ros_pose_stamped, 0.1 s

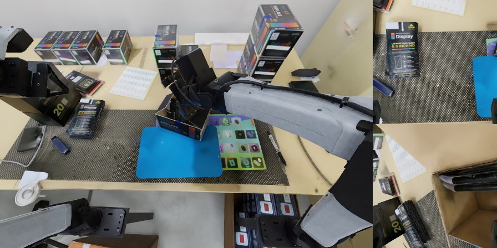R 383 68 157, 48 55 -68, -45 -51 -74, 98. L 271 354 312, 47 -1 -88, 0 -100 1, 98. Camera 35 -4 563, 51 5 -86, 4 -100 -3
right_pose: {position: {x: 0.3825, y: 0.0682, z: 0.1567}, orientation: {x: -0.857, y: 0.323, z: -0.141, w: 0.376}}
right_gripper: {position: 0.0981}
left_pose: {position: {x: 0.2707, y: 0.3537, z: 0.3121}, orientation: {x: 0.970, y: 0.001, z: 0.244, w: 0.003}}
left_gripper: {position: 0.0982}

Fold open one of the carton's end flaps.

right_pose: {position: {x: 0.3816, y: 0.0679, z: 0.1644}, orientation: {x: -0.855, y: 0.313, z: -0.141, w: 0.388}}
right_gripper: {position: 0.0982}
left_pose: {position: {x: 0.2707, y: 0.3537, z: 0.3119}, orientation: {x: 0.970, y: 0.001, z: 0.244, w: 0.004}}
